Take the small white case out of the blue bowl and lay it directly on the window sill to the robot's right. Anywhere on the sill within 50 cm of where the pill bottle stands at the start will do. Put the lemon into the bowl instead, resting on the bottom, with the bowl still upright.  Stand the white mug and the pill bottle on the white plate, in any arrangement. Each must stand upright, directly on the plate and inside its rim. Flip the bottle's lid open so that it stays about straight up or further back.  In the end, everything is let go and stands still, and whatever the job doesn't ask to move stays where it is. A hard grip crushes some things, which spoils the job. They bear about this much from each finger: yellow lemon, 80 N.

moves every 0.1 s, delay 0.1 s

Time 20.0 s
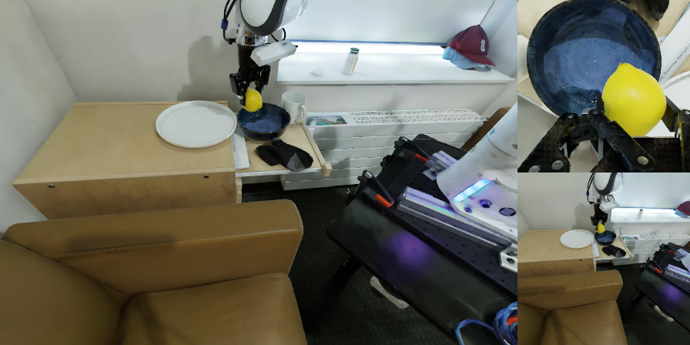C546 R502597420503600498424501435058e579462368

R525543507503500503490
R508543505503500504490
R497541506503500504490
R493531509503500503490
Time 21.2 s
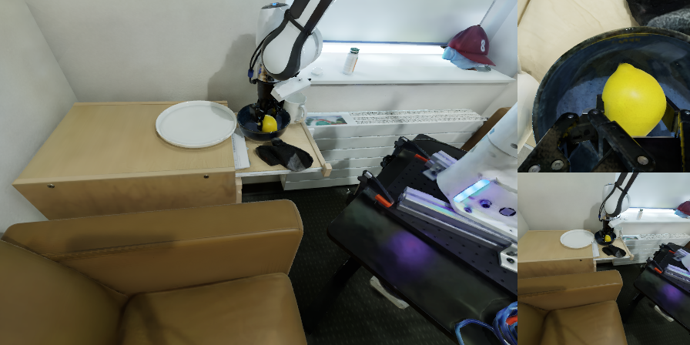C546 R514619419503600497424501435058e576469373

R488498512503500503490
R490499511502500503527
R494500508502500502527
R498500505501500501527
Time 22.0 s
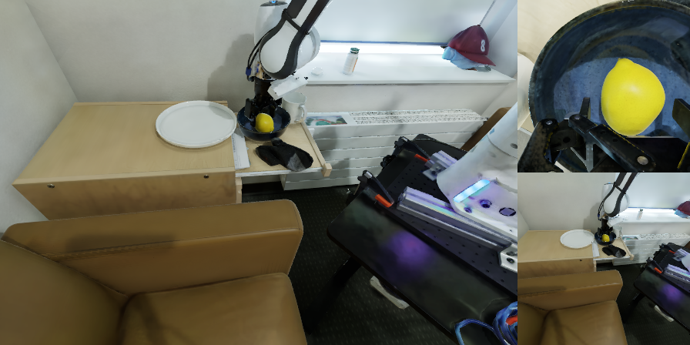C546 R511618423500600500424500435084e576470374

R502501498
R502501498
R502500498
R502500499
R501499499
R501499499
R501499499
R501499499
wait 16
R500487499
R500474500
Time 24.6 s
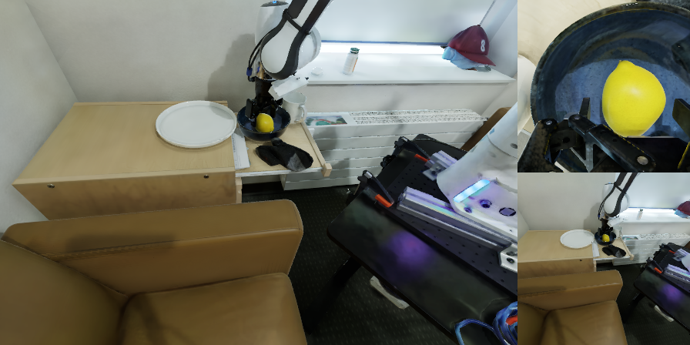C546 R511618422500600500424500435085e576469373

R501452500
R503435499
R517429505500500497488
R530430513500500496488
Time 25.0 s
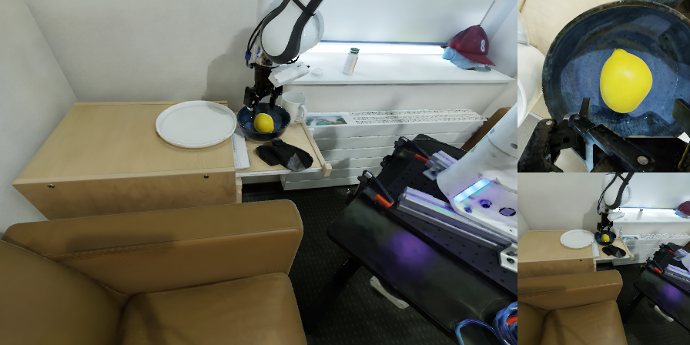C546 R510609423498600501424499435085e579464372

R547450523502500494469
R559469532503500493478
R556487531503499493468
R549496527502499494477
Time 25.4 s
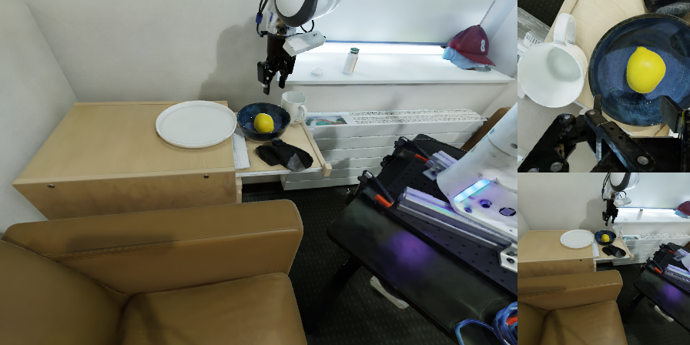C546 R521591431501600503423502436058e590453367

R531500516501499495487
R516500508501499497500
R506499503501499498500
R502498502
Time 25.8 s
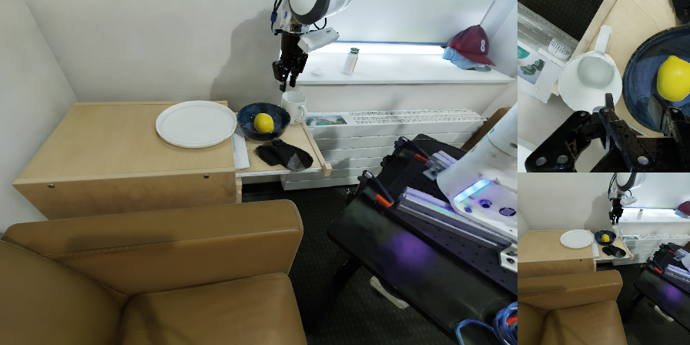C546 R530591435503600503423505436040e593451368

R502498503
R501498503
R501498503
R501499502
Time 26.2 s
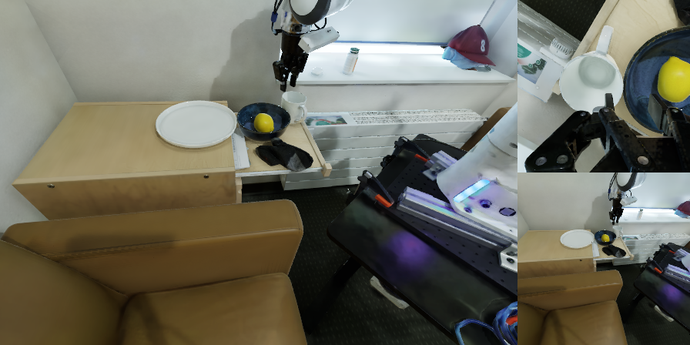C546 R531590436504600504424506435040e593451368

hold
hold
hold
hold
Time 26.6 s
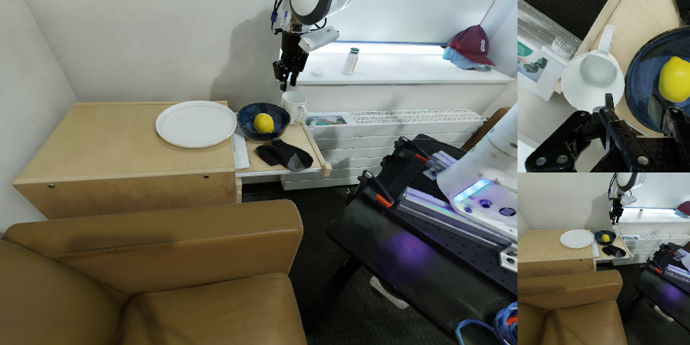C546 R531590436504600504424506435040e593451368

hold
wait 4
R499510502
R500521503
R501535504
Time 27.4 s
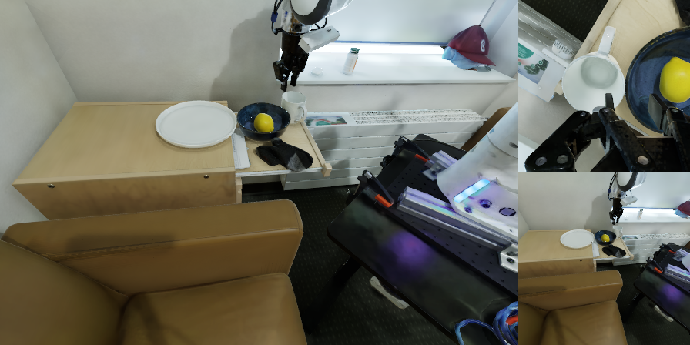C546 R531590436505600504424506435040e593452368

R501548506
R498547507
R496542507
R494532507
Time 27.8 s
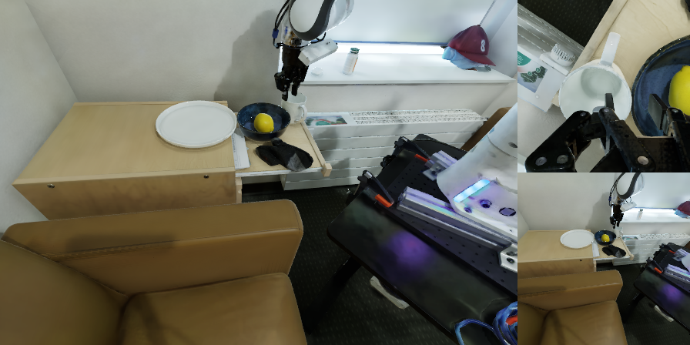C546 R533599435507600503424507436040e590455371

R493524507
R493519507
R494517507
R494514506
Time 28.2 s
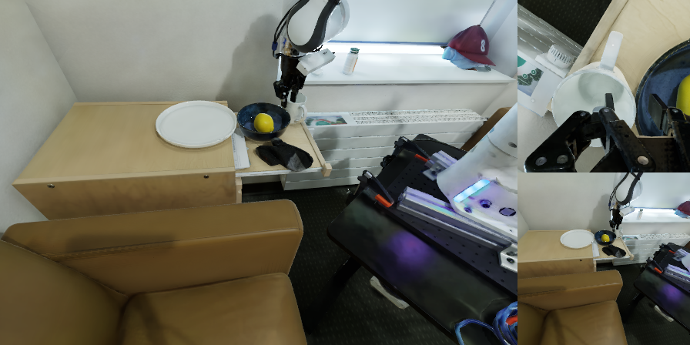C546 R534606436507600503424507436040e587459373

R494512505
R494510505
R494509505
R495508504
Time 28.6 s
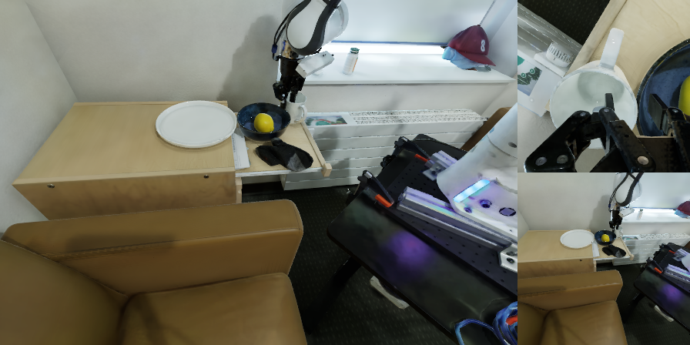C546 R533607437506600504424507436040e586460374

R497506502
R498503501500499500460
R499500501500499500460
R500498500500499500463
